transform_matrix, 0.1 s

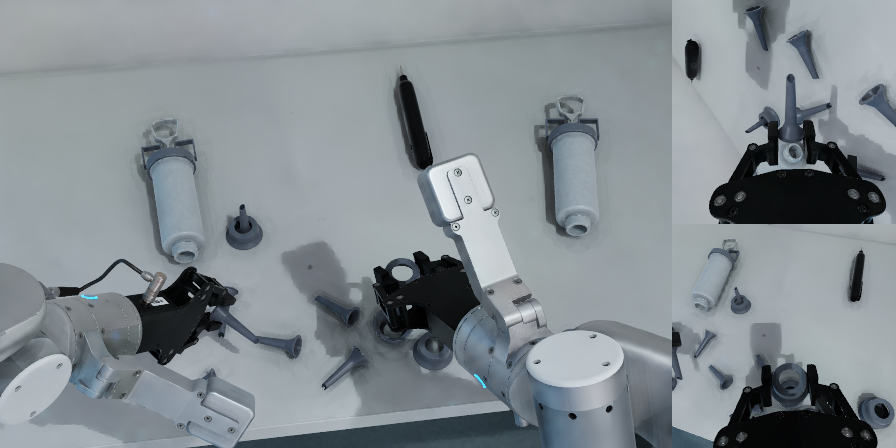R 549 -31 126, 78 32 -53, 38 -92 0, 31. L 555 143 73, 52 -48 -70, -46 54 -71, 20. Camera 110 57 802, 59 -4 -81, -6 -100 0
right matrix: 0.495 0.381 0.781 0.549 0.202 -0.924 0.323 -0.031 0.845 -0.002 -0.534 0.126; gripper: 0.031
left matrix: -0.718 -0.461 0.521 0.555 -0.694 0.536 -0.482 0.143 -0.057 -0.707 -0.704 0.073; gripper: 0.020

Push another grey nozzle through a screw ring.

right matrix: 0.488 0.387 0.782 0.555 0.203 -0.922 0.329 -0.019 0.849 -0.001 -0.529 0.151; gripper: 0.020
left matrix: -0.555 -0.582 0.594 0.556 -0.799 0.173 -0.576 0.123 0.233 -0.795 -0.561 0.076; gripper: 0.000
